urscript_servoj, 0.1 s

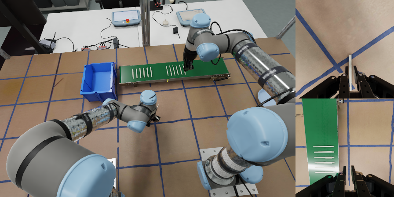R joints 93 -79 93 -106 -91 94, 563 -217 228, 0 0 -100, -100 0 0, 15. L joints -121 -104 -126 -40 91 -177, 332 27 37, -1 1 -100, 54 84 0, 16. Camera 9 54 946, 46 -3 -89, -10 -100 -2
servoj([1.6195, -1.3816, 1.6214, -1.8447, -1.5840, 1.6359]) # right
rq_move(213) # right
servoj([-2.1097, -1.8089, -2.1910, -0.7044, 1.5870, -3.0915]) # left
rq_move(209) # left

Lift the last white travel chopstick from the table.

rq_move(192) # right
servoj([-2.1099, -1.8176, -2.1934, -0.6930, 1.5873, -3.0918]) # left
rq_move(208) # left
